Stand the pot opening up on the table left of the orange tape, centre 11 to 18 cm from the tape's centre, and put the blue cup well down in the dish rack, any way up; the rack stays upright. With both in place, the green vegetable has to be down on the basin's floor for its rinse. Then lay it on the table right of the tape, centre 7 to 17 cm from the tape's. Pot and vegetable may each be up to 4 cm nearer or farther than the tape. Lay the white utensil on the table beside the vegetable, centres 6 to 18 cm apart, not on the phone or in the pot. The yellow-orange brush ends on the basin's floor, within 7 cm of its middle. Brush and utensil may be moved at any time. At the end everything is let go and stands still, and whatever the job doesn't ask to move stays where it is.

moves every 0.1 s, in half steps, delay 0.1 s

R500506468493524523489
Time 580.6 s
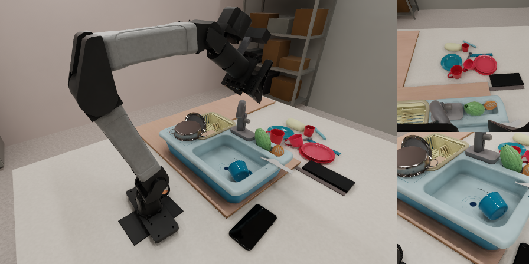C531 R539561403567559546557499418074

R502514439485548547489
R515514422486568561484
R524530409487578571492
R522558409491580576486
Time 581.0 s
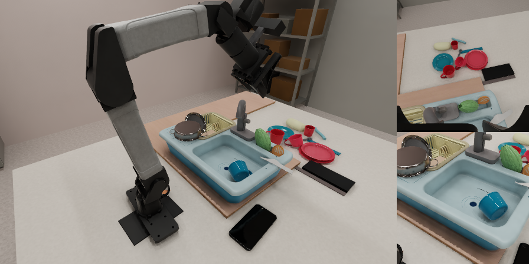C531 R545556397565570530535507407043

R520576416495580577500
R516596424501576577490
R516606432507576575500
R516612436515574573494
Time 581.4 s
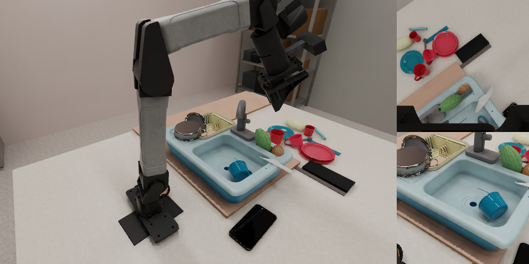C531 R554564386550586510499512401039

R518612444522572569500
R520608450529568564495
R523604453531566559500
R517586461527552546500
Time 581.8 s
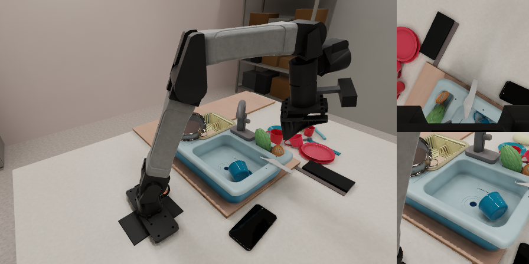C531 R561580375524597504459514410033

R509568468520538536500
R498538488514522523500
R492518502509512516500
R490510507507506510500
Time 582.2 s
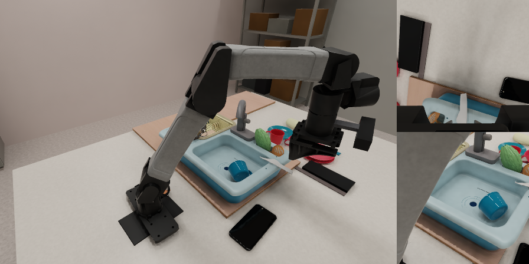C531 R565590369512599509441514421032

R487510506506504511500
R487512504504504511500
R489514504504502511500
R490514501503502510500
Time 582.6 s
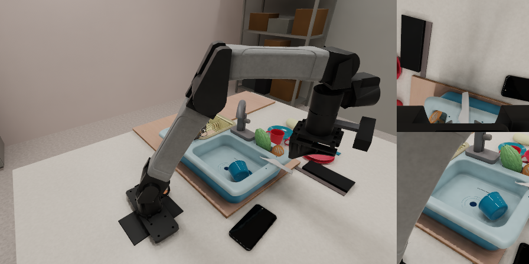C531 R564589369510599510440514421032

R492512501502502508500
R496506499
R497504499
R497504499
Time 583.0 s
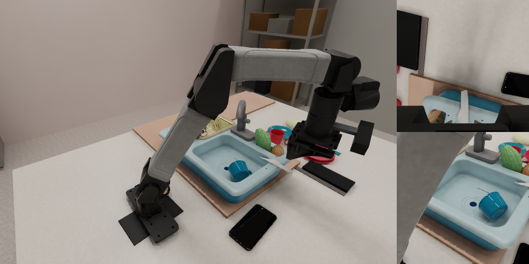C531 R563590370508599511439514422032

hold
hold
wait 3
R513522500499494496500
R526542502499490492500
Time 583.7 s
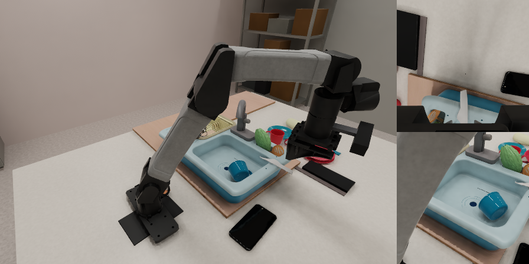C531 R563591370507599511439513422032

R527564504499490492500
R527576506499490492500
R517564507498492494500
R513548508499492496500
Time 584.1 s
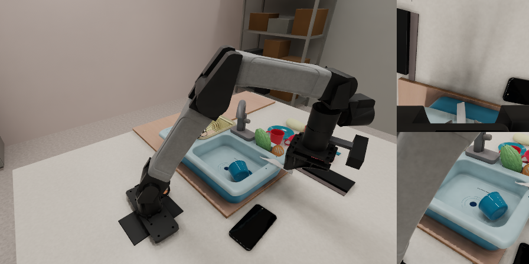C531 R563601370505599511440512421032

R513524508500494494500
R514508506499494492500
R513502507499494492500
R511498507500494494500
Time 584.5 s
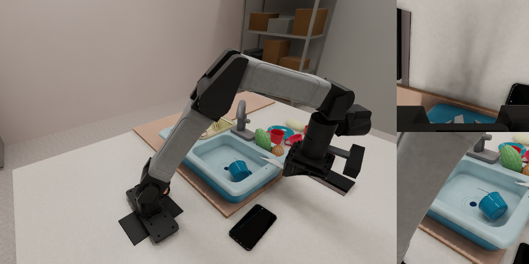C531 R564606370504599511440512421032

R508498506500494494490
R506498506501494496490
R506496505499494496481
R504496505499496496490
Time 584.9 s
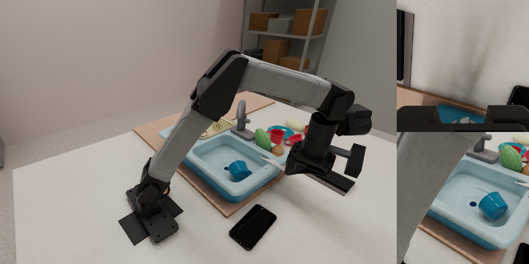C531 R564606370506599511441512420016

R495476504500498500493
R488454502499498504495
R497442503498498501495
R505438503499500496495
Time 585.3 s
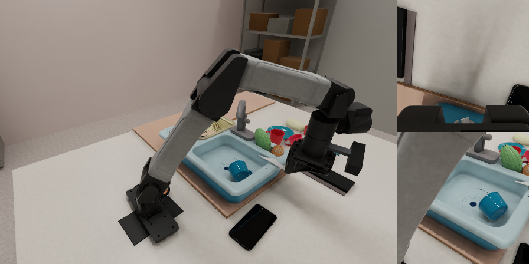C531 R564603370506599511442513419013

R500462500
R491482499
R489492497500502506490
R493492498
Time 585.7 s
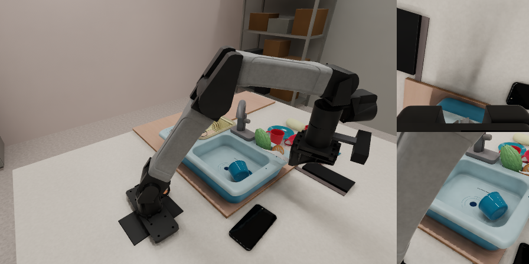C531 R566598371508599512443514419013

R495492497
R497492499
R497494499
hold
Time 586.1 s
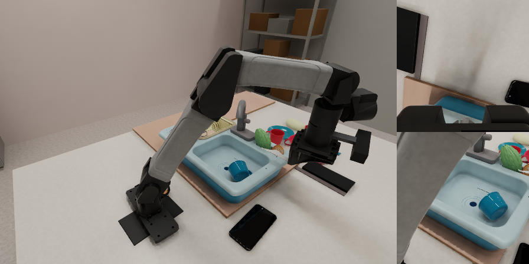C531 R565597370507599511443514419013

hold
hold
hold
hold
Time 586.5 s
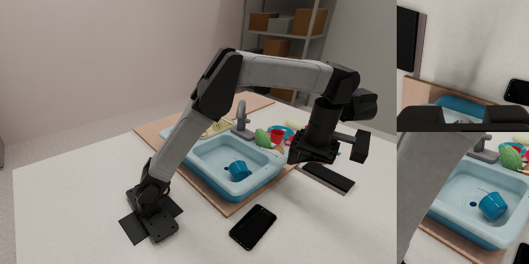C531 R565597370506599511443513419013

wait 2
R482500476499482498490
R461500456501462497490
R428502418502444499490
R402494384502434499490
R397492367498438494490
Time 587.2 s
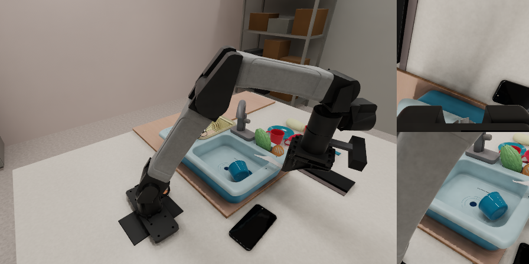C531 R556600361499599513458511410013

R396498363493442490490
R396520371484454490490
R399536373477462488490
R401552372471474488490
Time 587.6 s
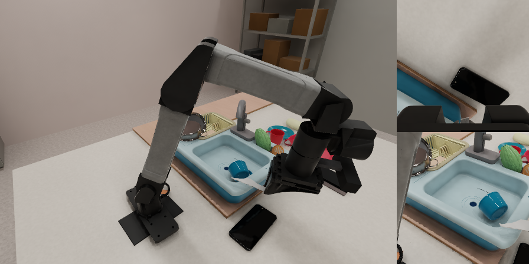C531 R537602342496599512475511404013

R405558371467482487490
R411562377464488486490
R418562386464492486490
R446568414473494488490
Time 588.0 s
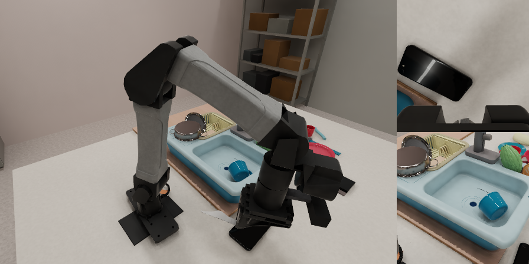C531 R520611328496600503478502403013

R471572440479494488490
R488564468487494492490
R489556485491496499490
R492536488494498500490
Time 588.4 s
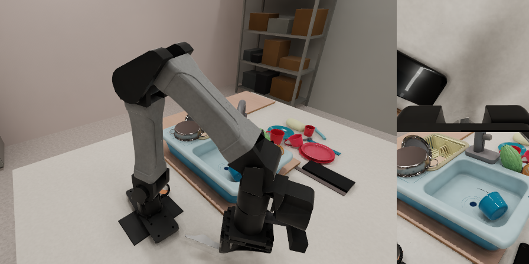C531 R513621322498600497478497402013

R494524489494498500490
R494512489494498500490
R493508490494498500490
R491506490
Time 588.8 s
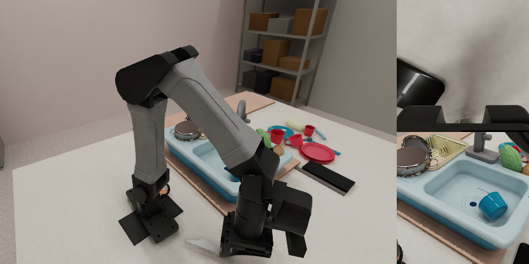C531 R514624321498600496478496402013

R489506493
R490504495496498501516
R492502496498498501516
R497498497497500499515
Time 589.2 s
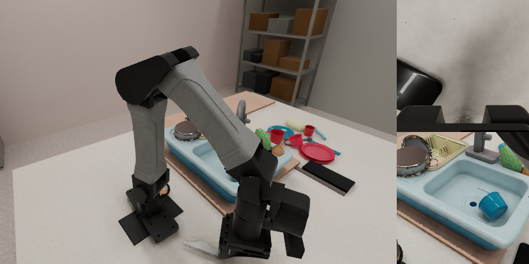C531 R512625321497600495479495402022

R501496497
R502496499
R502496499
R502496499
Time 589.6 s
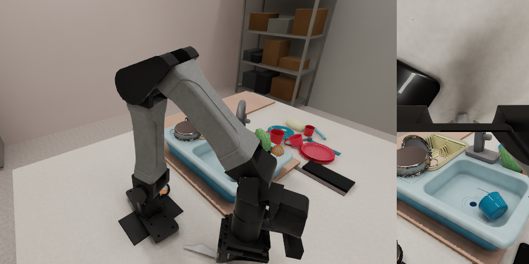C531 R512625320497600494479494402029

hold
hold
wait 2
R490468507504500505500
R479434513505498509500
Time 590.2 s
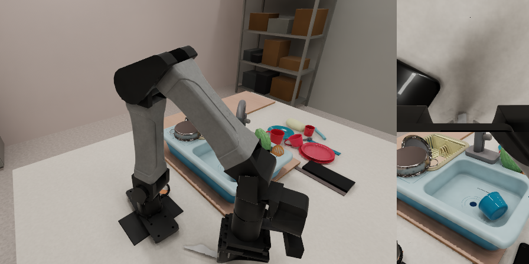C531 R512625320498600494479494402029

R480406548500480500500
R484394583493460492500
R484402627490438482495
R473420653490428482495
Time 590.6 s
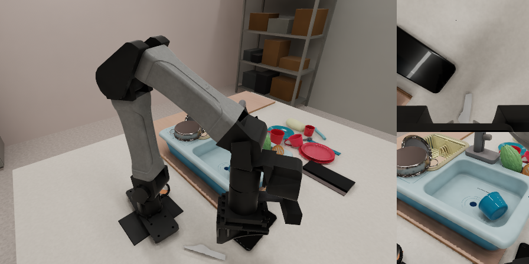C531 R513609330509599489497489401025

R456440659493428485500
R451446656496430487500
R445454652499434490500
R441456651499438492500
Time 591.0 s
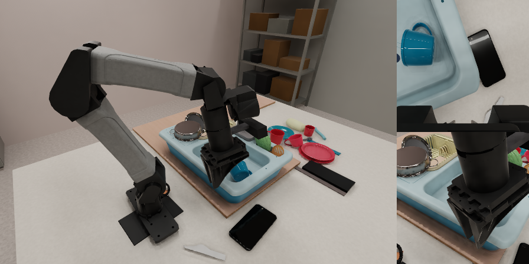C531 R509599354526597494537485408023

R434458651501440497495
R433458653504442499495
R422468651502446506500
R412478647497446511500
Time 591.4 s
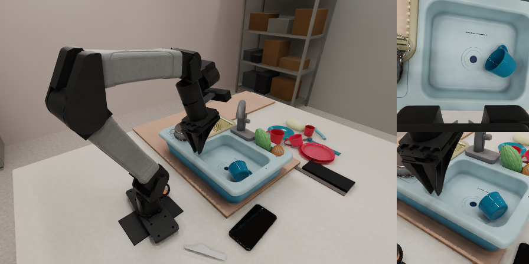C531 R498593381528596508572485432017

R404484641492448515500
R402486640490446516500
R408488626492452515500
R414490613492456515500
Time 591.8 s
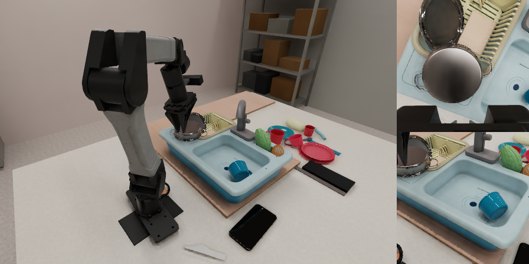C531 R484591405520597513591486461018

R432492584493468513500
R447494565492476509500
R466498532494486506500
R478500511493492504500
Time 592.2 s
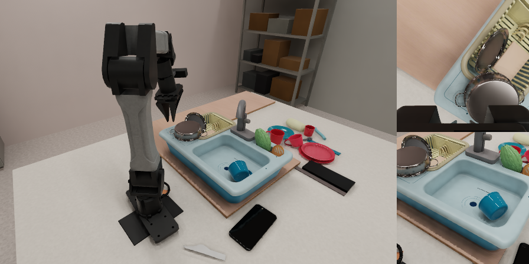C531 R475590419514598515597490477018

R485502500493494504500
R487500500493496504500
R488500502495496504500
R489500504495496506500
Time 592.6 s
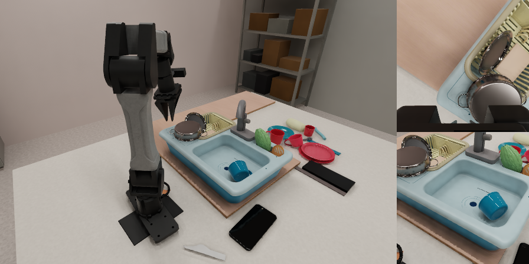C531 R474589420514598513597490478018

R489502504497496505500
R492502501
R494500500
hold
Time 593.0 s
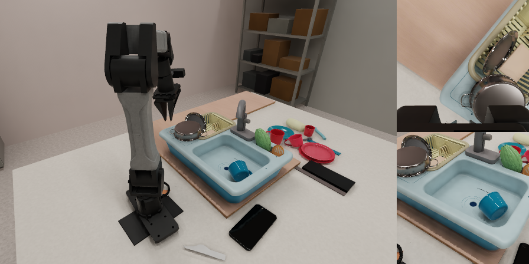C531 R473590420512599512597491480018

hold
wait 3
R500528515504500499500
R500554527508500499500
R502570518504500499500
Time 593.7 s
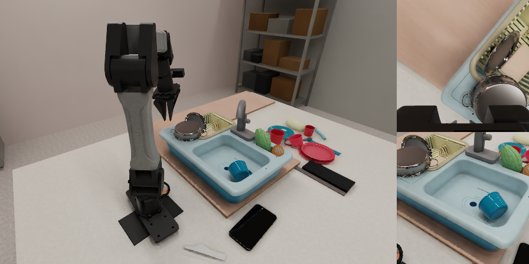C531 R472591421511598514598492480018

R503574503497502499500
R503548503
R504526505
R502512508
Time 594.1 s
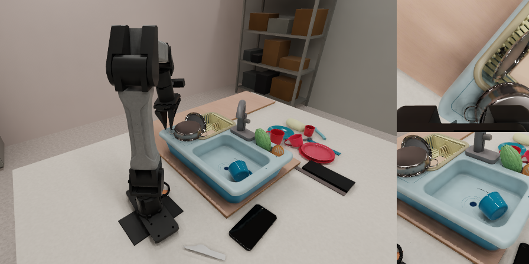C531 R472599421511599511598491480018

R503510503
R502510499
R504510499
R503508497
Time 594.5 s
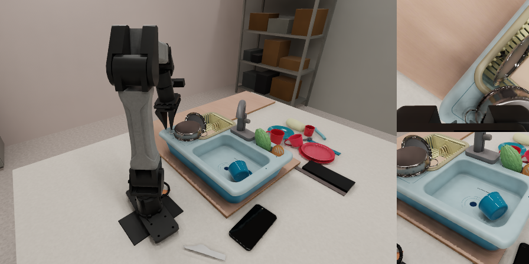C531 R473600422511599512598492480018

R502504499
hold
hold
R502506499
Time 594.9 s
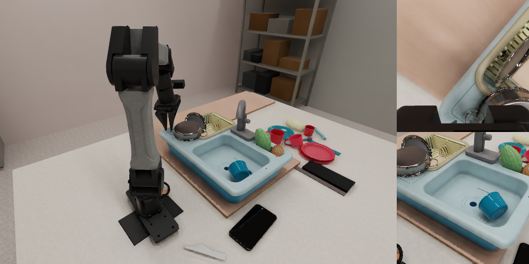C531 R472600422511599512598492480018

R503514501
R503516501
R501514504
R501510504
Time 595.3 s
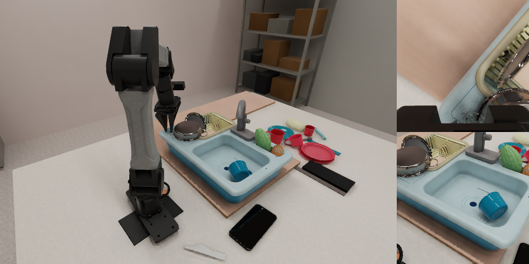C531 R472602421511599512598492480018

R501506502
R501504502
hold
R500504500498500501482
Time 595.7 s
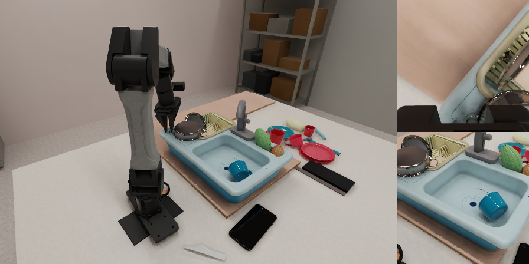C531 R473603422511599513598492480018

R500504500498500501482
R500504500498500501494
hold
hold
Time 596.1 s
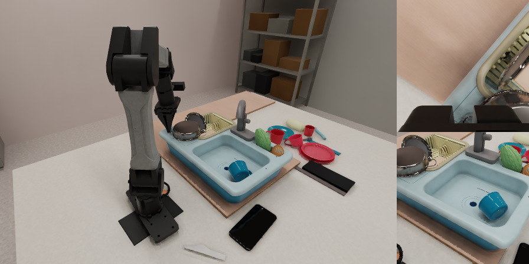C531 R472603422511599513598492480002

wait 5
R492474488495500512498
R483446478493502523498
R478408484498520540498
R477376493508536552498
R482366502521548559498
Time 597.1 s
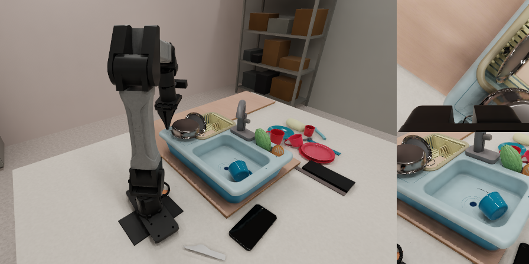C531 R472594422498599513596505473002

R480370502526554563498
R478370505537552564498
R477364514548550565498
R444376522562534564498
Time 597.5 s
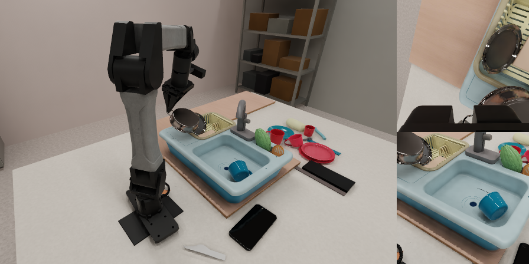C531 R473581424479594527581533452002

R413388530572520563498
R371418528574500561499
R350434531571488559498
R346444532567482554498
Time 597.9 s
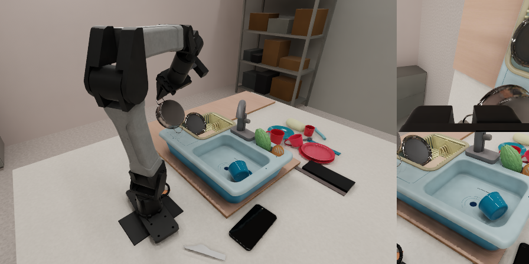C531 R458572425456570557559570460002

R356444529566480550498
R380446525565484547498
R396450522564484543498
R414458519561486540498
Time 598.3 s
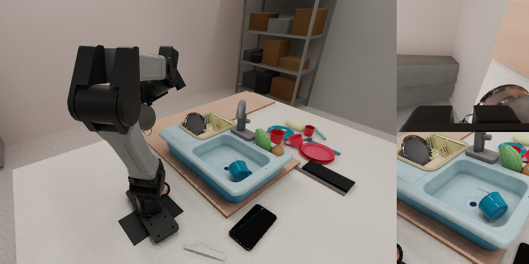C531 R439574426439547564546586479002

R423464514558486536499
R436466510555488533498
R441468506554488531499
R449474506550490530498
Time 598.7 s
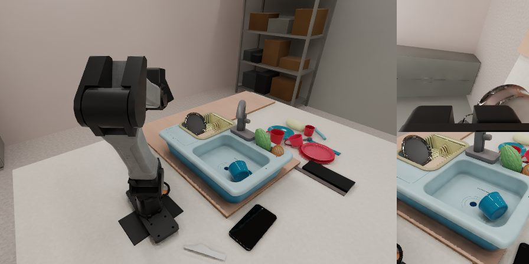C531 R427580427429526566532595497002

R452478501547490529498
R458480501542492527498
R461480502539492523499
R470486503527496519498
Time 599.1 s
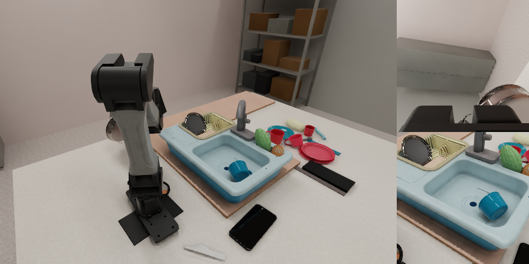C531 R420587426423511563520598507002

R478496503517498514499
R488482502515500508499
R495472504514500506499
R497466503514502506499
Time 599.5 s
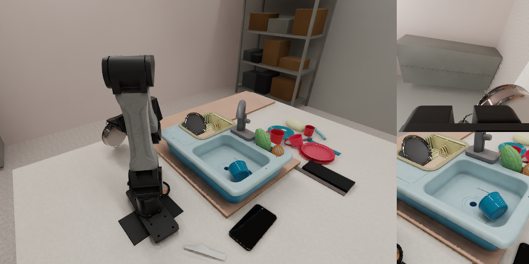C531 R417592426421506561515598509002

R497470503512502505499
R497474503509502503499
R497480503507502502499
R499482503507500502499
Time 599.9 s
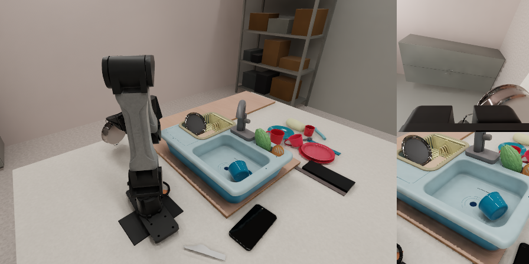C531 R416590426421504561514598512002

R499482503507500502499
R501484502507500502499
R501488502
R501492502
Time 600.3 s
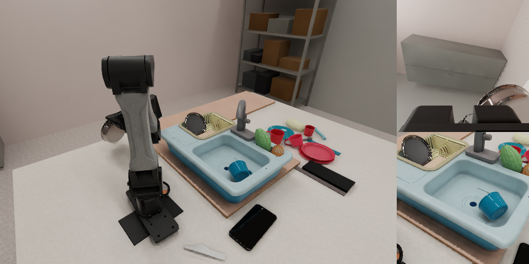C531 R416588426421501561513598515002

hold
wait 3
R506520494498500494499
R512542486497500490499
R526562471491498486499
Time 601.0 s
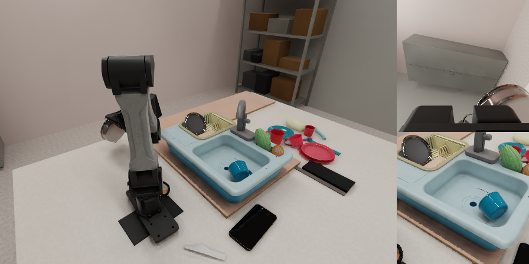C531 R416588426421501561513598515002

R539578456486498481499
R550580444478498482499
R550578434471496482499
R552576427462498480499
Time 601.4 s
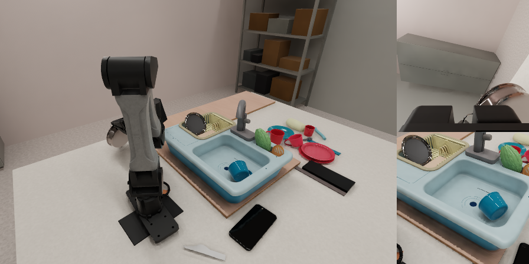C531 R422593422423506563520597515002

R552576420457500482499
R550572419455500483499
R545570417453500485499
R539568416452500486499
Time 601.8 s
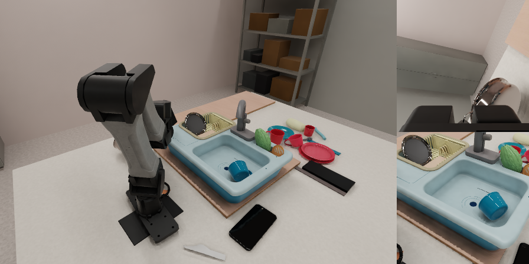C531 R434596415429519567531595507001

R532564416452498486499
R533554418453500483499
R535546420455500483499
R540546414454504479499
